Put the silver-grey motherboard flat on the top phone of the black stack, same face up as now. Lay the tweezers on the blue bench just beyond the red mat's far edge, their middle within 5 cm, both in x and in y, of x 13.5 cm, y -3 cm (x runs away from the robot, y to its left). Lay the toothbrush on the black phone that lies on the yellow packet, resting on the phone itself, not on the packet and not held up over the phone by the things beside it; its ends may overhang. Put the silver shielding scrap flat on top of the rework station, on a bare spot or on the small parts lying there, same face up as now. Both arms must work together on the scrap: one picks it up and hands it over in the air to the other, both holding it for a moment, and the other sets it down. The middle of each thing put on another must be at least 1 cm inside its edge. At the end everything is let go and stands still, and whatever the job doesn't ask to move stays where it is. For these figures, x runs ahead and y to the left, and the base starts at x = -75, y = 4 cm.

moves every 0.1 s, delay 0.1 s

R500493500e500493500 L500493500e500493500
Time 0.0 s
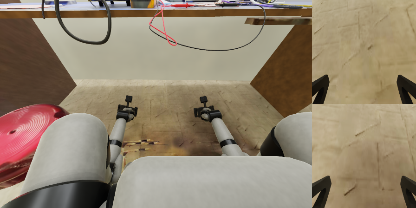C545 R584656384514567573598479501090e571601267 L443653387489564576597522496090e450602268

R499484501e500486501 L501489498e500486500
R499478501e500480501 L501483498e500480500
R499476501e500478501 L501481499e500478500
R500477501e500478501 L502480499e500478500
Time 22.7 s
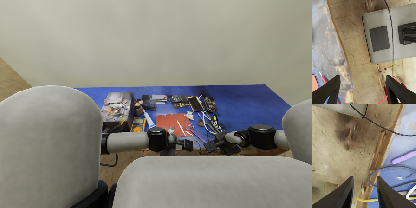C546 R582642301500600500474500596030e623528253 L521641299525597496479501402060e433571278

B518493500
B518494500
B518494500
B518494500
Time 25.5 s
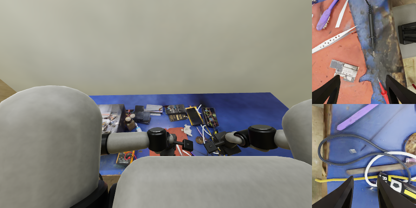C546 R578641301500600500474500597030e619528253 L517641299525597496479501402060e429570278

B518494500
B518493500
B518493500
B518493500
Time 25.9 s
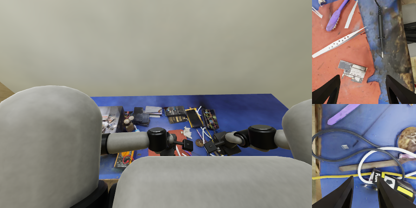C547 R582642302500600500473500596030e624529255 L521642300525597496480501402060e433572278

B518493500
B518493500
B518493500
B518493500
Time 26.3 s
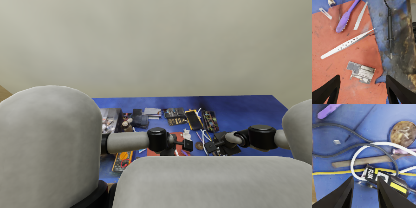C546 R578642302500600500474500597030e619529254 L517642300525597495479501402060e429571280

B514495500
B509496500
hold
hold
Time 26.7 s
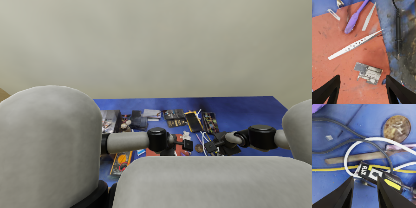C545 R580640302500600500475500597030e621527254 L520639301525597495478501402060e431569281

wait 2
L499499500501509501500
L497500499501517502500
L493501500502520504500
L490502501502519504500
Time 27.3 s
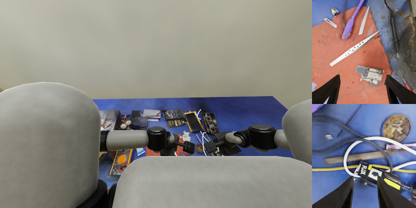C545 R580640302500600500475500597030e621527254 L520639300525597493464502407060e431565283

L492501499502520504500
L491501500502520504500
L492501501502520504500
L492501501502520503500
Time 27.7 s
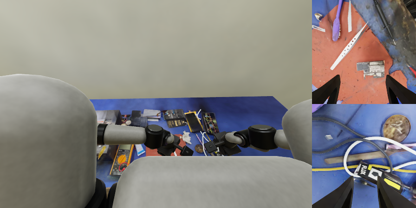C545 R580640302500600500475500597030e621527254 L518639300519598489440503420060e430557287

L492502500502519504500
L493501499502520504500e505482510
L493501500502520504500e506482510
L494500501502520503500
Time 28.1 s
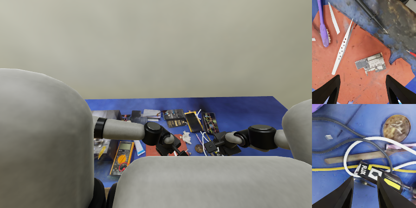C545 R580640302500600500475500597030e621527254 L516640299512599488420502440060e431551290

L493501501503520503500
L493501499503520503500
L493501499503520502500
L494501501503520502500
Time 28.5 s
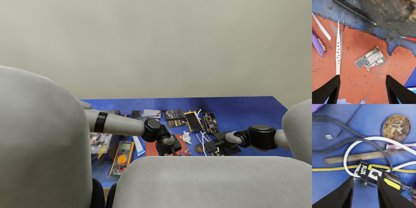C545 R580640302500600500475500597030e621527254 L515640299507599489406502465060e433546292

L493501501503520502500
L494500501504520501500
L494501500504520501500
L494501500503520501500
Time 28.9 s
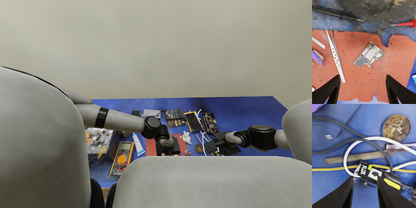C545 R580640302500600500475500597030e621527254 L513640298503600492400502493060e434543294

L495501501503520500500
L495501501503520500500
L495502501504520501500
L496501501504520501500
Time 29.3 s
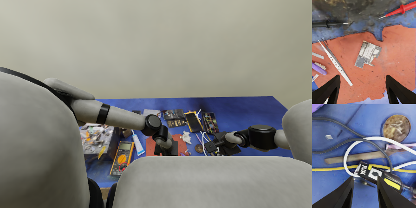C545 R580640302500600500475500597030e621527254 L511640298501600496402502521060e436540296

L497501501503520500500
L496502501503520500500
L496506501502512501500
L497509500501505501500
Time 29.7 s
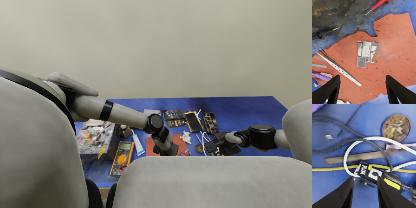C545 R580640302500600500475500597030e621527254 L510641298501600500411501546060e439538298

L497510501
L497510498
L498509498500502500500
L498509498
